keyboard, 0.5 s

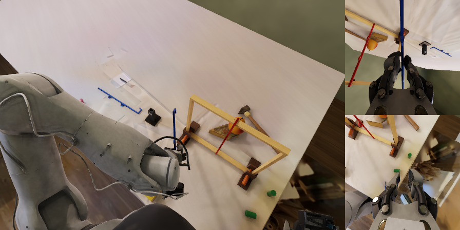R 359 657 -3, 14 71 69, 98 0 -20, 22. L 10 659 230, 20 84 50, -98 15 13, 7. Camera 868, 0 86 50, 100 0 0

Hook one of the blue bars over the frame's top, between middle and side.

L> d67 f2 w53 i30 e20 l5 x7
